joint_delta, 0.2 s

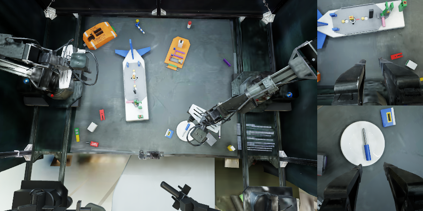R joints 30 -7 45 -5 27 -22, -167 -171 78, -18 35 -92, 56 81 20, 35. L joints -9 -47 40 6 70 -10, -8 261 252, 1 -47 -88, -100 0 -1, 21. Camera -248 -16 963, 18 0 -98, 3 -100 0

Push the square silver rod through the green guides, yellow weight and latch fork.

R572457537506636417501 L522488493479512521501
